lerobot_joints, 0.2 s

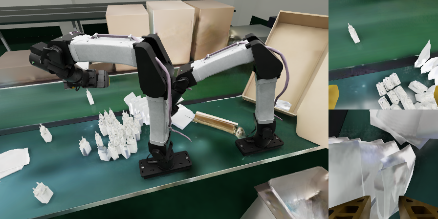R joints 66 108 78 -38 12 115, 205 178 95, 33 27 -90, -70 -57 -43, 26. L joints 60 90 88 -69 45 63, 265 442 263, 72 -14 -68, -18 -98 1, 94. Camera -361 305 613, 74 -19 -65, -24 -97 0
{"right_j1.pos": 66.1, "right_j2.pos": 108.2, "right_j3.pos": 78.4, "right_j4.pos": -37.6, "right_j5.pos": 11.6, "right_j6.pos": 114.9, "right_grip.pos": 28, "left_j1.pos": 60.3, "left_j2.pos": 90.4, "left_j3.pos": 87.8, "left_j4.pos": -68.6, "left_j5.pos": 44.7, "left_j6.pos": 62.6, "left_grip.pos": 100}

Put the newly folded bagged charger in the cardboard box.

{"right_j1.pos": 66.0, "right_j2.pos": 106.8, "right_j3.pos": 75.8, "right_j4.pos": -35.0, "right_j5.pos": 12.8, "right_j6.pos": 114.4, "right_grip.pos": 29, "left_j1.pos": 60.3, "left_j2.pos": 90.4, "left_j3.pos": 87.8, "left_j4.pos": -68.6, "left_j5.pos": 44.7, "left_j6.pos": 62.6, "left_grip.pos": 100}
